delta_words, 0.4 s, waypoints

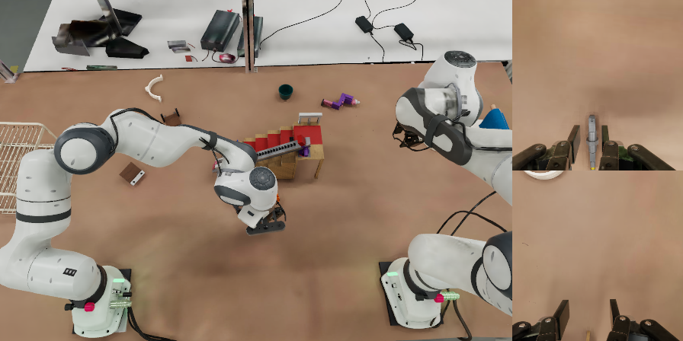R 461 920 570, 0 100 0, 15 -1 -99, 48. L 15 1152 366, 0 100 -2, -99 0 -15, 27. Camera 1206, -1 90 44, 100 1 0

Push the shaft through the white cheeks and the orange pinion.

R right 0 close 1 L right 12 up 27 away 12 tipaway 4 cw 1 open 1
